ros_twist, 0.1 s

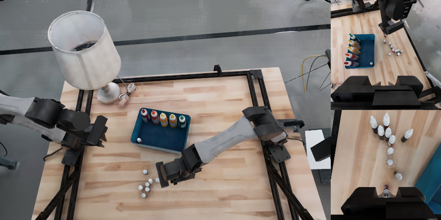R -146 -70 43, -6 25 -97, 97 26 1, 13. L -57 252 222, -16 -55 -82, -96 26 1, 22. Camera -315 -61 1001, 45 8 -89, 0 -100 -9

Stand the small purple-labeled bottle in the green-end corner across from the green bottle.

right_twist: {linear: {x: 0.017, y: 0.096, z: 0.203}, angular: {x: 0.46, y: 0.18, z: 0.00}}
right_gripper: {position: 0.000}
left_twist: {linear: {x: 0.000, y: 0.000, z: 0.000}, angular: {x: 0.00, y: 0.00, z: 0.00}}
left_gripper: {position: 0.022}
